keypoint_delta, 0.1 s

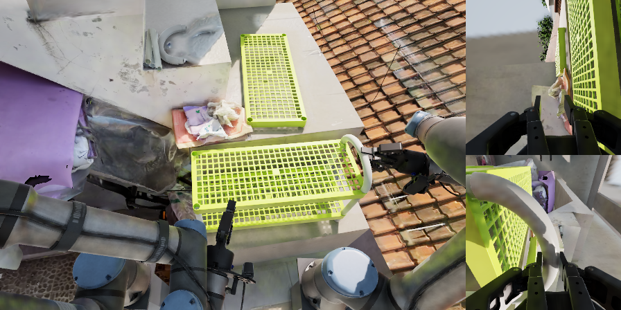R 403 690 486, -97 -3 23, 2 -100 -3, 24. L -5 683 302, 24 -6 97, -3 100 7, 34. Camera 1019, 0 82 57, 100 0 0

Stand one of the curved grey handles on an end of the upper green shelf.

R501503500500476500499523501 L500500500500504500500495500
